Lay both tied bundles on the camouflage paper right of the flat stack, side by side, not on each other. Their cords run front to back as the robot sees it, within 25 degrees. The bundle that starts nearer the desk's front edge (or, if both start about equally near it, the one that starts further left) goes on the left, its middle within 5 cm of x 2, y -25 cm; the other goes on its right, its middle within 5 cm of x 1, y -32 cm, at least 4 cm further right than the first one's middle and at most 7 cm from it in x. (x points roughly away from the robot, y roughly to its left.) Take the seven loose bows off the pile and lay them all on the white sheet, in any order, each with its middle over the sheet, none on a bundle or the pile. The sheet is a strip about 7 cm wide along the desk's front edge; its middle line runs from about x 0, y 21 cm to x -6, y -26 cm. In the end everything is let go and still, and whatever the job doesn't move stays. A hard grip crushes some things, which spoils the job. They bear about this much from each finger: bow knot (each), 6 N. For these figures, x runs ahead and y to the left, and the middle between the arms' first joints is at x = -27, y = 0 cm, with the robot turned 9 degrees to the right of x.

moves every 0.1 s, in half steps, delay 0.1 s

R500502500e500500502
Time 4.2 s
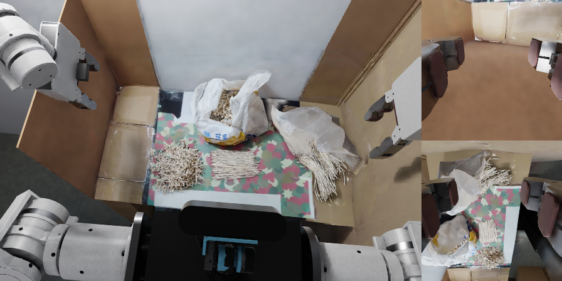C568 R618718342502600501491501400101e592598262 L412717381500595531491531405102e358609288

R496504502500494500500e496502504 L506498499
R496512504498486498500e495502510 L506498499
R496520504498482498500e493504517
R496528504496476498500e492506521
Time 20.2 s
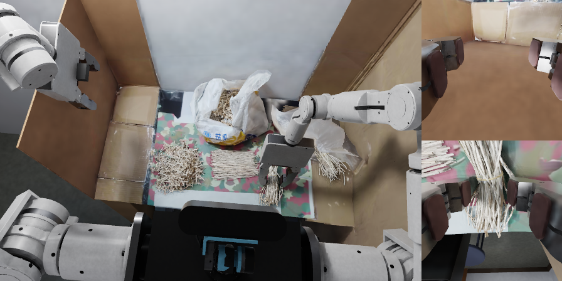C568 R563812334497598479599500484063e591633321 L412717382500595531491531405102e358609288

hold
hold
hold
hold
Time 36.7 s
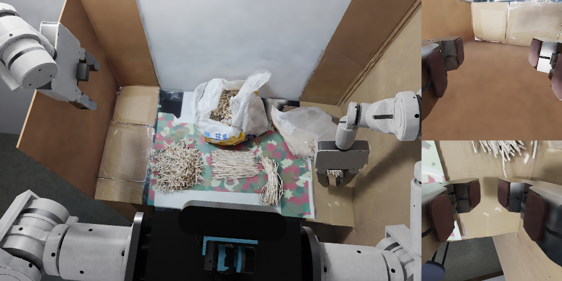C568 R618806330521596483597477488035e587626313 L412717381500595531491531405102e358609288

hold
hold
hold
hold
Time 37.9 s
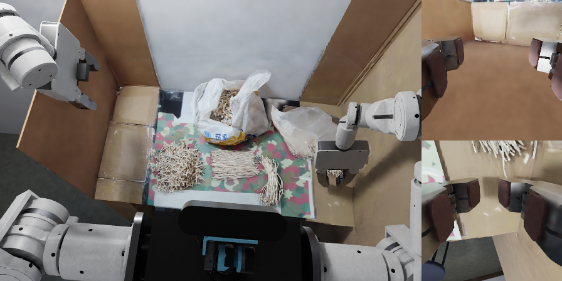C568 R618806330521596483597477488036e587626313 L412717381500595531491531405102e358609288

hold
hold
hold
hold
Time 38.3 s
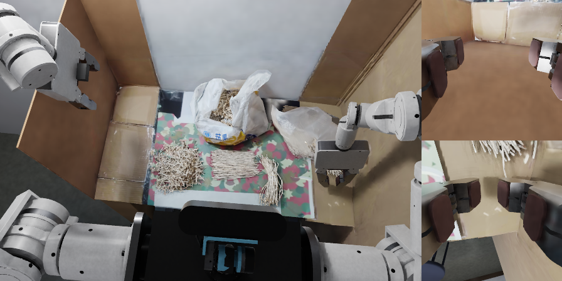C568 R618806330521596483597477488036e587626313 L412717381500595531491531405102e358609288

hold
hold
hold
hold
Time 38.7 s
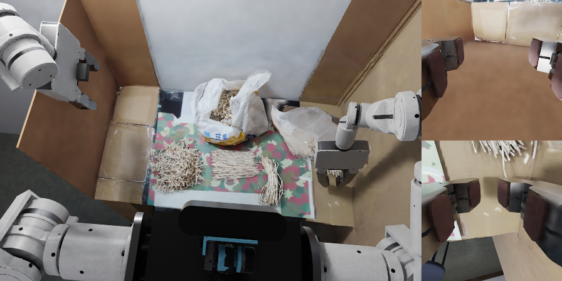C568 R618806330521596483597477488038e587626313 L412717381500595531491531405102e358609288

hold
hold
hold
hold
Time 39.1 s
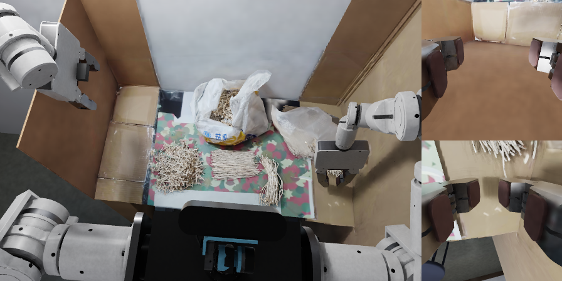C568 R618806330521596483597477488036e587626313 L412717381500595531491531405102e358609288

hold
R500492500498500500521
R500486500498502500518
R500470500500500500523
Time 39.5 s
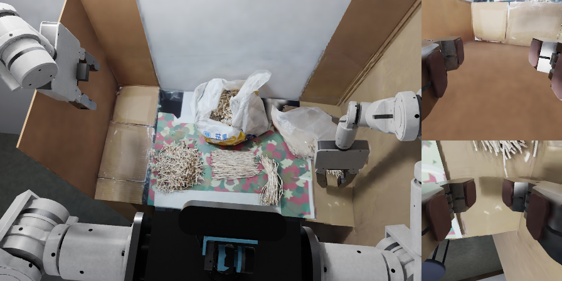C568 R618805330521596481597477488055e588625312 L412717381500595531491531405102e358609288

R500456500500500500517e518466472
R500464504502500500524e524472480
R499478506502500502517
R500490502500500500506
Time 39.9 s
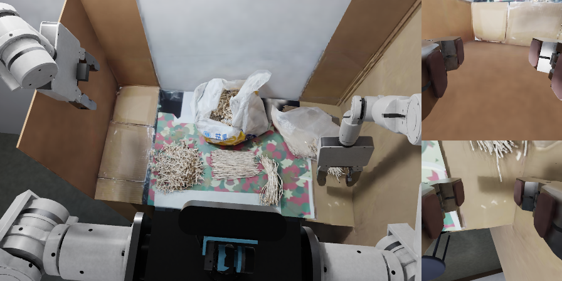C568 R618798331521596482597477488090e589621308 L412717381500595531491531405102e358609288

hold
hold
hold
R498500500e500500500
R498502500500494502500e496500498
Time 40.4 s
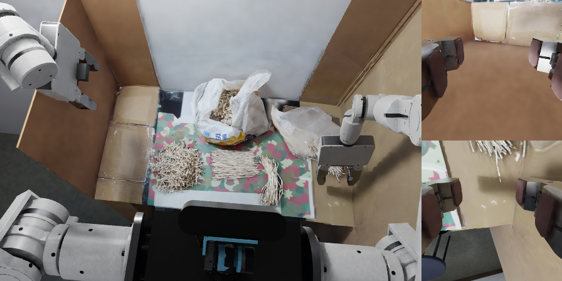C568 R618797331521596482597477489090e589620308 L412717381500595531491531405102e358609288

R496502502498486504500e490502497
R496502502498482504500e484502497
R497504506499478506500e478504496
R497504508499476506500e473504494
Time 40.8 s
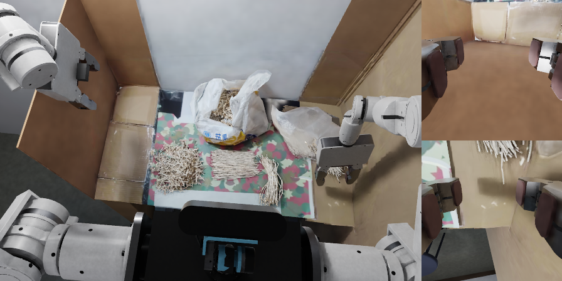C568 R617798331519597483598481502090e587621307 L412717381500595531491531405102e358609288

R501502512498472504500e471504494
R503502514500470504500e471504492
R504500518500470504500e469504491
R508498517500470504500e469506491
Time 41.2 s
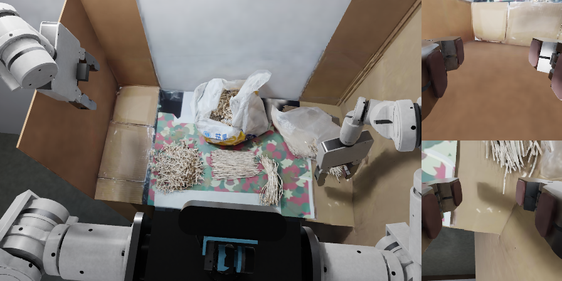C568 R617799335519598488595485527090e580622306 L412717381500595531491531405102e358609288

R510498521502472502500e471506490
R512498519502474500500e475504490
R512496519502476500500e477504492
R512496517502480500500e481504492
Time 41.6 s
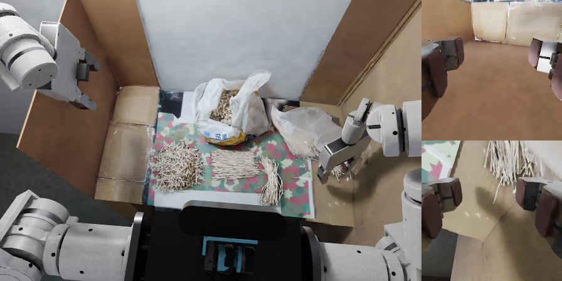C568 R619798339519598493589486543090e576623304 L412717381500595531491531405102e358609288

R509496513502486500500e485502493
R505498508502492500500e492502497
Re496500498
hold
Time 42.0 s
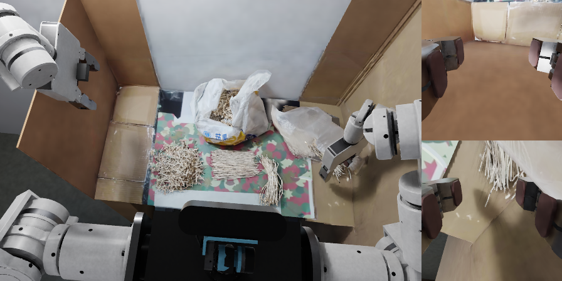C568 R620798341520598495586485549090e574623304 L412717381500595531491531405102e358609288

hold
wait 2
R501500508500494500500e496502502
R504500524500480500500e494506504
R505500536500472500500e492510505
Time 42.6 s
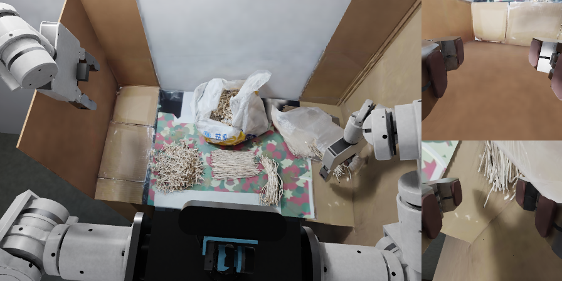C568 R620797343520598497582485555090e573624304 L412717381500595531491531405102e358609288

R505500530500478500500e494508504
R503500514500490500500e498504502
hold
hold
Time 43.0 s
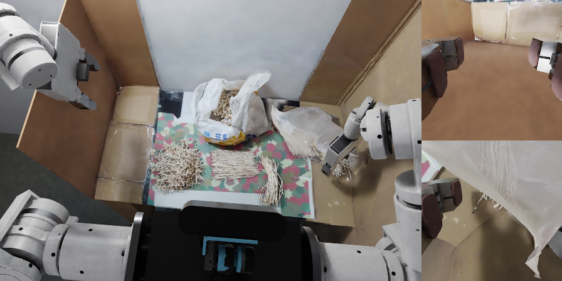C568 R621797347520598499576485563090e572625304 L412717381500595531491531405102e358609288

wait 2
R500500502
R501502506
R502504518
R504504528e536498519
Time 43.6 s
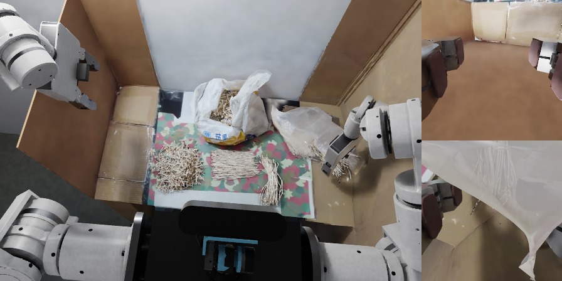C568 R621798349520598499576485563090e574625306 L412717381500595531491531405102e358609288

R504510524e546494520
R499514516
R501528506
R504540502e537514529
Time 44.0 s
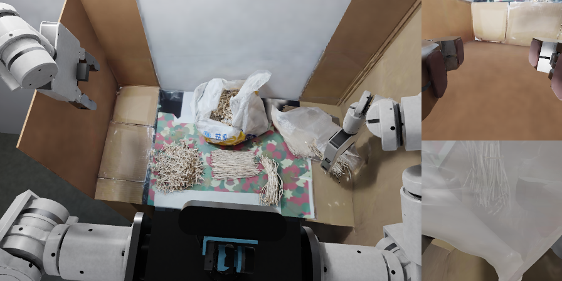C568 R623802352521598499576484563090e580627311 L412717381500595531491531405102e358609288

R504546498e543514532
R502546498
R502534498
R502520498
